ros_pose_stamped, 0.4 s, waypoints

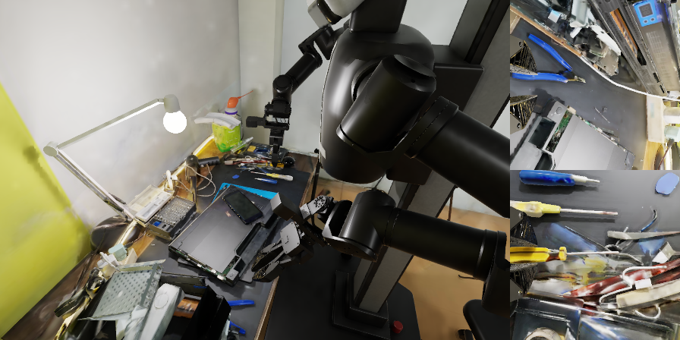R 270 -267 32, 1 0 -100, 11 -99 1, 18. L 190 303 100, 63 35 -69, 36 -92 -14, 22. Camera 85 662 717, 23 -76 -61, -96 -29 0
right_pose: {position: {x: 0.2704, y: -0.2672, z: 0.0321}, orientation: {x: 0.998, y: 0.055, z: 0.006, w: 0.003}}
right_gripper: {position: 0.0179}
left_pose: {position: {x: 0.1901, y: 0.3026, z: 0.0996}, orientation: {x: -0.908, y: -0.142, z: -0.370, w: 0.134}}
left_gripper: {position: 0.0218}

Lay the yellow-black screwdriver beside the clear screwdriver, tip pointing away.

right_pose: {position: {x: 0.2401, y: -0.2547, z: 0.0316}, orientation: {x: 1.000, y: 0.011, z: 0.001, w: 0.001}}
right_gripper: {position: 0.0000}
left_pose: {position: {x: 0.1901, y: 0.3026, z: 0.0998}, orientation: {x: -0.908, y: -0.142, z: -0.370, w: 0.134}}
left_gripper: {position: 0.0227}
